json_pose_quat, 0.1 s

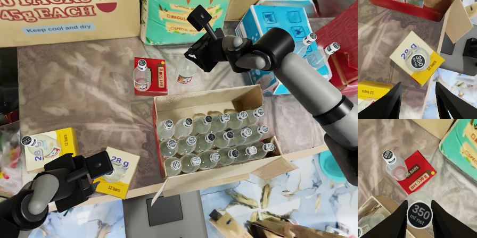R 596 -67 313, 46 43 -77, 68 -74 0, 28. L 302 227 276, 11 -41 -91, -97 -26 0, 40. Camera 275 113 822, 24 -21 -95, -17 -97 17
{"right": {"position": [0.596, -0.067, 0.313], "rotation": [0.123, -0.878, -0.342, -0.313], "gripper": 0.028}, "left": {"position": [0.302, 0.227, 0.276], "rotation": [0.133, 0.774, -0.595, 0.170], "gripper": 0.040}}

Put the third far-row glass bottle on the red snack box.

{"right": {"position": [0.637, -0.025, 0.277], "rotation": [0.110, -0.892, -0.292, -0.328], "gripper": 0.000}, "left": {"position": [0.302, 0.227, 0.275], "rotation": [0.132, 0.775, -0.595, 0.169], "gripper": 0.041}}
